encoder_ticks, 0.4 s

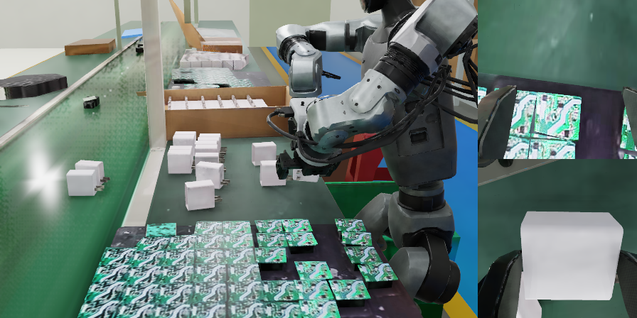R joints -103 -21 84 -19 3 24 77, 155 51 70, -10 2 -100, 15 99 0, 50. L joints -33 125 -70 -12 -65 -35 -55, 167 219 110, 17 -69 -70, -97 -26 1, 62. Camera 181 985 404, 11 -94 -33, -99 -12 0
871,1814,3006,1835,2085,2315,2922,50,1673,3466,1252,1913,1307,1654,1426,62

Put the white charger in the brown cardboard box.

829,1802,2982,1826,2137,2318,2937,41,1673,3466,1252,1913,1307,1654,1426,63
